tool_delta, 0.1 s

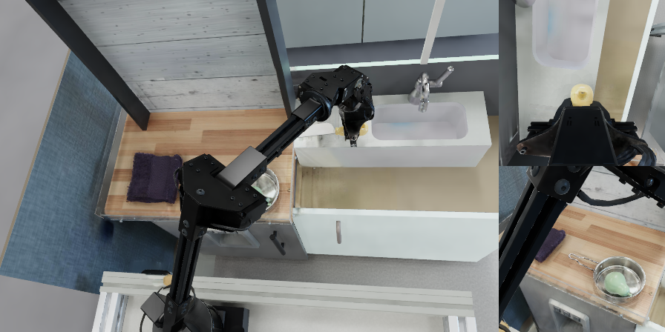R 38 663 357, 0 100 1, 3 1 -100, 23. Camera 703, -20 89 41, 98 22 0

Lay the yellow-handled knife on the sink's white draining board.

R508500511500500502493
